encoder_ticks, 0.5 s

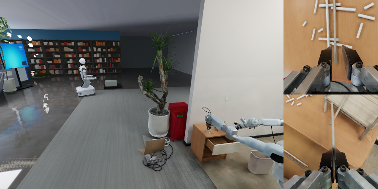R joints 39 58 -73 95 121 -36 38, 641 1 453, 60 28 -75, 51 -85 9, 3. L joints -31 -59 66 -38 -17 -8 63, 776 245 419, 40 -29 -87, -88 14 -45, 16. Camera -629 1500 1481, 93 -20 -32, -22 -98 0
2487,2707,1220,3125,3424,1644,2480,3,1697,1372,2804,1619,1859,1961,2767,16

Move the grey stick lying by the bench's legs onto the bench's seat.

2497,2841,1216,2997,3652,1771,2695,0,1712,1367,2779,1653,1880,1939,2768,16
